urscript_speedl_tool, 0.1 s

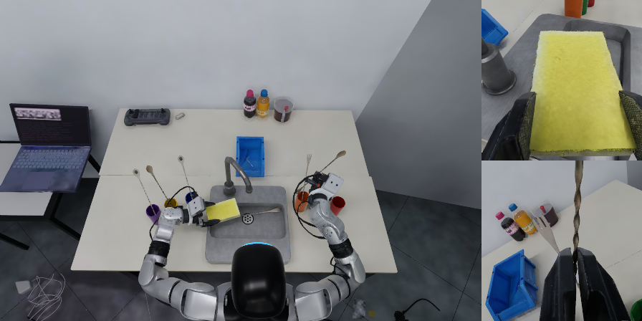R 260 846 489, 14 24 96, 87 43 -23, 5. L -93 962 397, 89 38 27, 29 -1 -96, 58. Camera 1086, 0 84 54, 100 1 0

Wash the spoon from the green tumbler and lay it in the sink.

speedl(in_tool([-0.123, -0.058, -0.068, 0.46, 0.02, 1.05]), a=5) # right
rq_move(255) # right
speedl(in_tool([0.029, 0.004, 0.120, -0.14, 0.01, 0.08]), a=5) # left
rq_move(148) # left
